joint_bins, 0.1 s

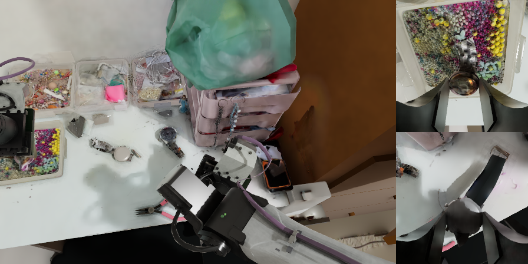R joints 44 75 39 -34 42 70, 244 -120 74, 65 -30 -69, -52 -85 -12, 49. L joints 10 109 78 -41 3 14, 387 296 60, 33 0 -95, -8 -100 -3, 40. Camera 72 -11 673, 46 -14 -88, -16 -98 8

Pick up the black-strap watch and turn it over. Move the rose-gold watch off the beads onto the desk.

119 123 132 123 112 126 17 127 126 127 125 132 141 0
